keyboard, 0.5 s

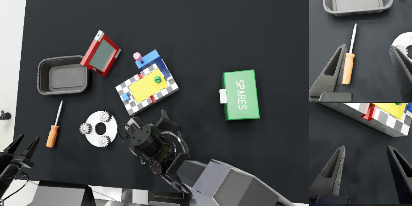R -134 638 24, -22 74 63, 64 -39 67, 53. L -541 555 -41, 8 57 82, 99 0 -10, 54. Camera 730, -22 97 11, 98 22 0

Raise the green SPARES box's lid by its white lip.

R> d135 r12 w15 i5 e11 l12
